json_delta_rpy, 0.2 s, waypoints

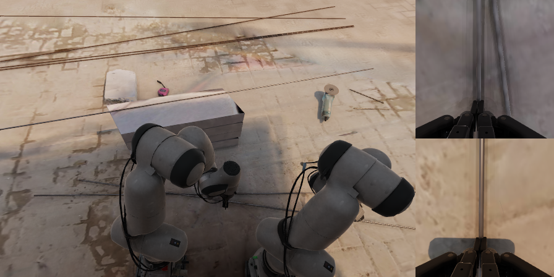R 245 -531 13, 0 0 -100, -100 6 0, 5. L 277 -33 16, -1 0 -100, 100 -6 -1, 5. Camera -168 46 1209, 57 3 -82, 8 -100 2

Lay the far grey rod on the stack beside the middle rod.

{"right": {"position": {"x": 3.4, "y": 4.7, "z": 38.7}, "rotation": {"roll": 0.0, "pitch": -0.2, "yaw": 0.0}, "grip": 0.00}, "left": {"position": {"x": 2.9, "y": 5.5, "z": 35.7}, "rotation": {"roll": 0.1, "pitch": -0.2, "yaw": 0.0}, "grip": 0.00}}
